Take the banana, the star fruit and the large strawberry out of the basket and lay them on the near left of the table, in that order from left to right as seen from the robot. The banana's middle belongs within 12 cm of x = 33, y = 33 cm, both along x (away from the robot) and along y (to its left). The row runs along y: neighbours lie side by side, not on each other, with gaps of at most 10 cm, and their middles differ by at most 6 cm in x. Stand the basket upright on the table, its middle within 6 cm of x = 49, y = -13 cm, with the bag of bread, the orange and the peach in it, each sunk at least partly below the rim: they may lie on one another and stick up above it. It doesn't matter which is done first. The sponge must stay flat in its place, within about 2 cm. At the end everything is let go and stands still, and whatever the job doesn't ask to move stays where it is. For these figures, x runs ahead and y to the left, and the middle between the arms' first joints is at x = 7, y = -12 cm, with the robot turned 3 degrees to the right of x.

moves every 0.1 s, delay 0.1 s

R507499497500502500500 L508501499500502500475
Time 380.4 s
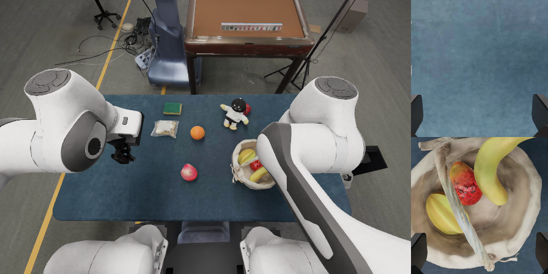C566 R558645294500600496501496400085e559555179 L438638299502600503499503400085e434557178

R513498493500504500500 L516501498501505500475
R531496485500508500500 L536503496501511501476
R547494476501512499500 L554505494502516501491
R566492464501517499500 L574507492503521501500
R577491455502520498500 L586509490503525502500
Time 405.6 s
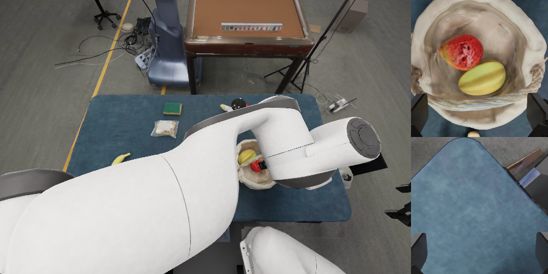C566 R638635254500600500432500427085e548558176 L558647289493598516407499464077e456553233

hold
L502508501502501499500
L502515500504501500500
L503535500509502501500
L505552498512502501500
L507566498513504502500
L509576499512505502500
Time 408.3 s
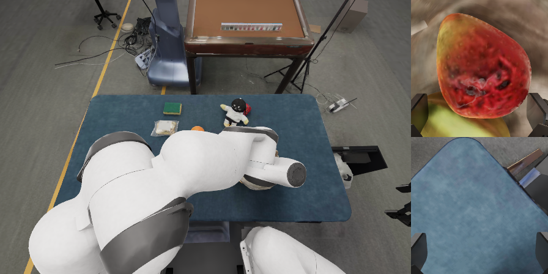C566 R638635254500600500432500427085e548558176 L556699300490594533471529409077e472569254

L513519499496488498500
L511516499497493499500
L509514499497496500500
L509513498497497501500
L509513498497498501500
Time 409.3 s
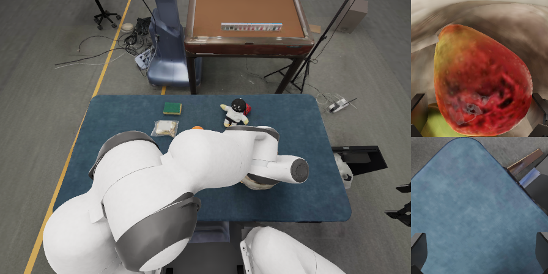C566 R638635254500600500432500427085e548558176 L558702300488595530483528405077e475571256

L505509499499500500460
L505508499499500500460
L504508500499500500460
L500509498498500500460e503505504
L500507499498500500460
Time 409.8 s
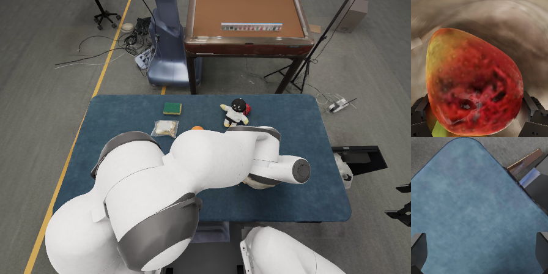C566 R638635254500600500432500427085e548558176 L560702300488595530483528405060e475572256

L500507499498500500460
L500507499499500500460
L500507499
L500507499
L500507499
L500507499
L500507499
L499502498499505503490
L497496497498510505490
L495492496497518509490
L494487494497523512490
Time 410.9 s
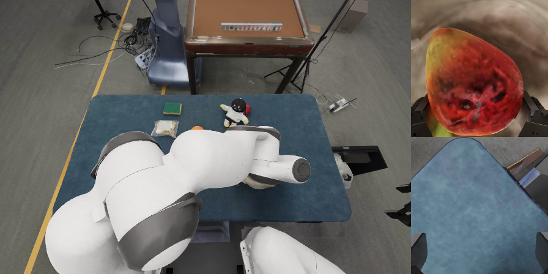C566 R638635254500600500432500427085e548558176 L559702300488595530479527406060e476572256

L494484492496527514490
L494481491495529514490
L495478492495531515490
L494475494495532515490
L493470494494533516490
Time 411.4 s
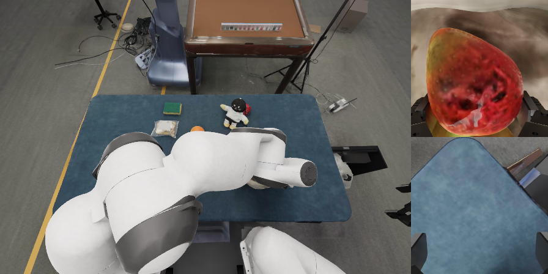C566 R638635254500600500432500427085e548558176 L559699297482594530445516418060e476571255

L493466494493533516490
L494457492493533516490
L494450490493532515490
L496439488493526512490
L497432486494521509490
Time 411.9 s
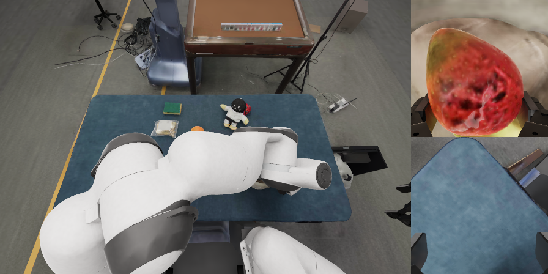C566 R638635254500600500432500427085e548558176 L560689293476593528415494448060e474569253

L497430487496514505490
L496432488497509503490
L494444491498506502490
L492456493498504502490
L490472497499503502490
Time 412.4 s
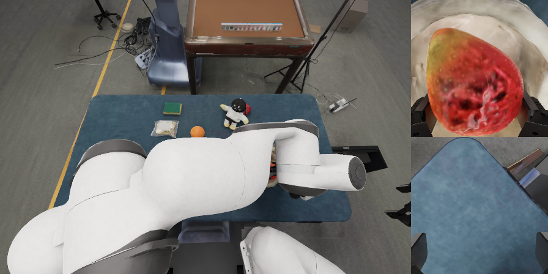C566 R638635254500600500432500427085e548558176 L563669288476594525410489458060e470564248

L489483499500503502490
L489489500500503502490
L489491499
L489491499
L489491499
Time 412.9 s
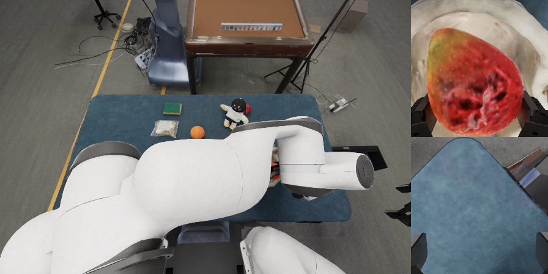C566 R638635254500600500432500427085e548558176 L562667288476594525410488459060e469562246

L490491499
L492492499
L493494499
L495497499
L498499499
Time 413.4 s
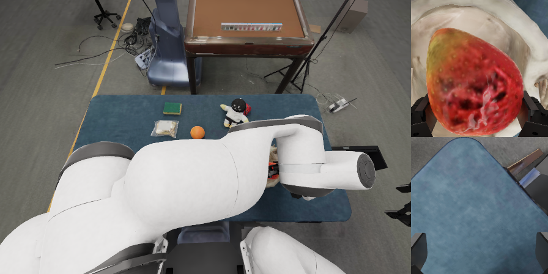C566 R638635254500600500432500427085e548558176 L560665288475593526409487460060e467561245

hold
L502502500
L503502501
L503502501
L503502501
L503502501
L503502501
L503502501
L503502501
L503502501
L503502501
L502502501
L502502501
L502502501
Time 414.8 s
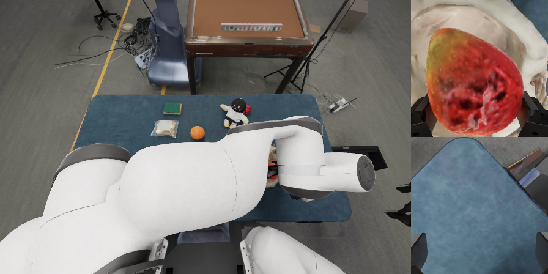C566 R638635254500600500432500427085e548558176 L560664288475593526409487461060e467560245

L502502500
L502501500
hold
hold
hold
hold
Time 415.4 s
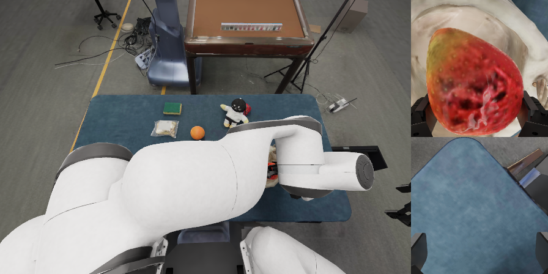C566 R638635254500600500432500427085e548558176 L560665288476594526409487460060e467561245

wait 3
L496494499
L492487500499500499490
L480472501498501498490
L468457503497502496490
L445451507497504494490
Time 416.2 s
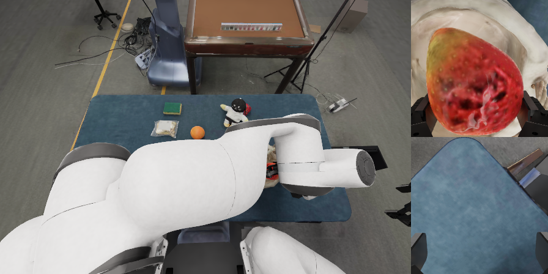C566 R638635254500600500432500427085e548558176 L559662287477595520409487460060e464559241

L425453508498505493490
L405477508499506492490
L393500506501506493490
L388522505501505493490
L389533503500505493490
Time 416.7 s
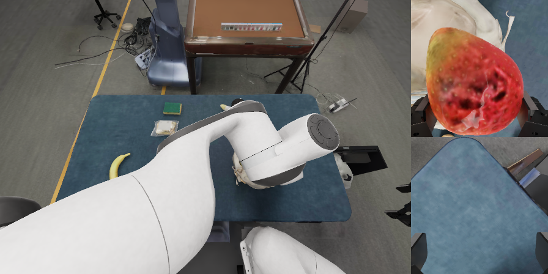C566 R638635254500600500432500427085e548558176 L536653291491599511405495468060e450550222

L393538502499505492490
L398538501499505491490
L402536499498505490490
L405535497498506490490
L408534496497506490490
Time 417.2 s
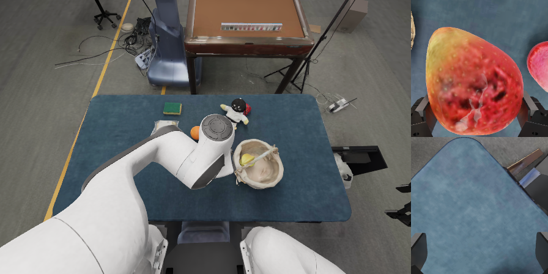C566 R638635254500600500432500427085e548558176 L500669295503600504403504474060e440548208

L410533495497506489490
L412533495497506489490
L414534495497506489490
L417534495497506489490
L419536496497506489490
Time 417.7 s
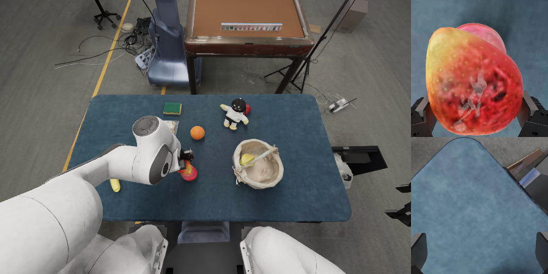C566 R638635254500600500432500427085e548558176 L467682296516599497403515481060e433548210

L429542498497505490490
L437549499497504492490e505501556
L458555499498503496490
L474559499498503500490
L488555499498503502490
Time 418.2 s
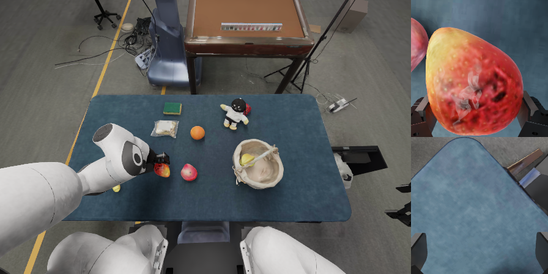C566 R638635254500600500432500427085e548558176 L446696296529596495405528484060e431549223

L494551500498503503490
L498541501498502503490
L499532501499502502490
L499520501
L498511500
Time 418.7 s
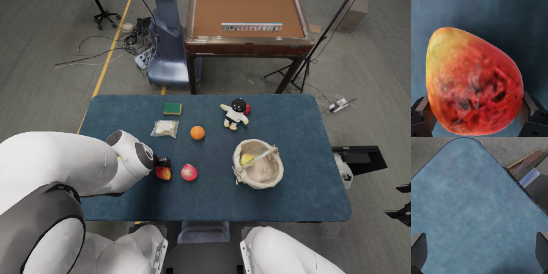C566 R638635254500600500432500427085e548558176 L445709296526596492404525484060e438552240

L500500500500500500490
L500500500
L498500501
L497500500
L497501498
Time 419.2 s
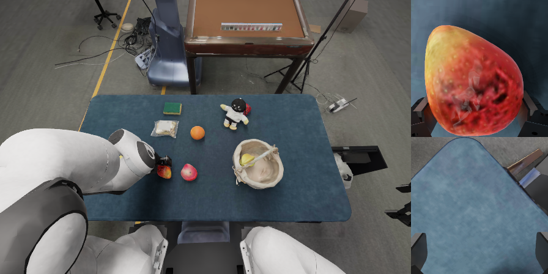C566 R638635254500600500432500427085e548558176 L446709297526596493404525485059e438552241

L497501497
L497501497
L497501497
L497501497
L497501497
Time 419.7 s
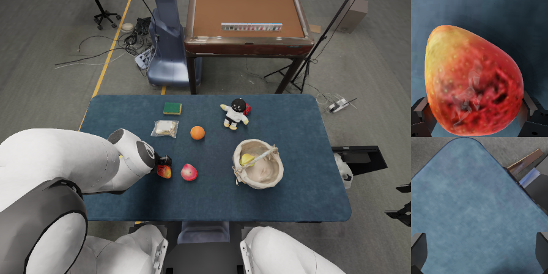C566 R638635254500600500432500427085e548558176 L446709298526596493404525485059e438552242

L498501496
L499501496
L500501497
L500500497
hold
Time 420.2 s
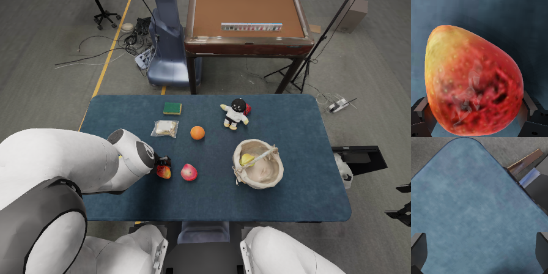C566 R638635254500600500432500427085e548558176 L446709297526596492404524484059e438552242

hold
hold
hold
L500499500501500500523
L500499500501500500523
L500499500501500500523
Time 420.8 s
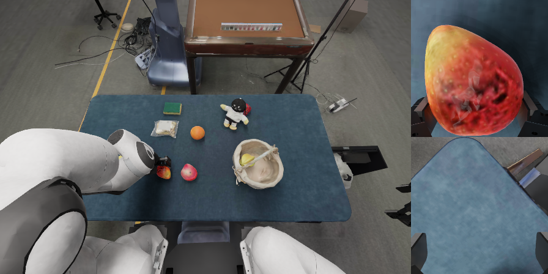C566 R638635254500600500432500427085e548558176 L446709297526596492404524484065e438552242

L500499500501500500516
hold
hold
hold
hold
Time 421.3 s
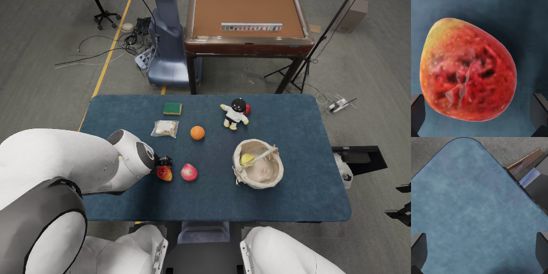C566 R638635254500600500432500427085e548558176 L445709297525596492404524484082e438552241

hold
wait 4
L499492501
L498484502
L496466504
L494450504
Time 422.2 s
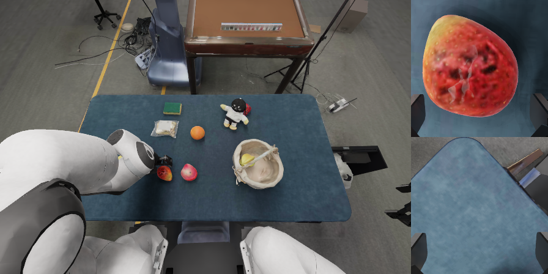C566 R638635254500600500432500427085e548558176 L445708298525597493404524485082e437552239

L508441502500497499493
L521439498501496500493
L545445492502494503494
L563452487502493506500
L576457484501493508500
